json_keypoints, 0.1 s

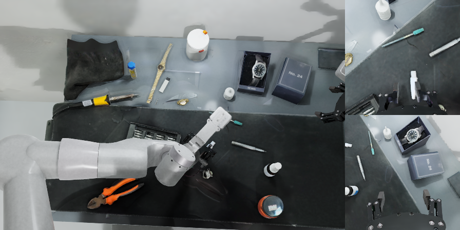R 460 -391 202, 29 50 -82, 86 -50 0, 71. L 373 -88 48, 39 -31 -87, -63 -78 0, 31. Camera 142 -10 1208, 26 1 -97, 4 -100 0
{"right": {"points": [424.8, -450.2, 300.3, 420.7, -367.8, 202.1, 499.0, -413.3, 202.5]}, "left": {"points": [326.5, -51.0, 152.1, 357.0, -107.8, 47.8, 388.8, -68.2, 47.8]}}

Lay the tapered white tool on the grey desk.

{"right": {"points": [424.9, -450.3, 300.3, 420.9, -367.9, 202.2, 499.2, -413.4, 202.5]}, "left": {"points": [319.4, -54.8, 148.4, 348.9, -112.3, 44.0, 381.4, -72.9, 44.0]}}
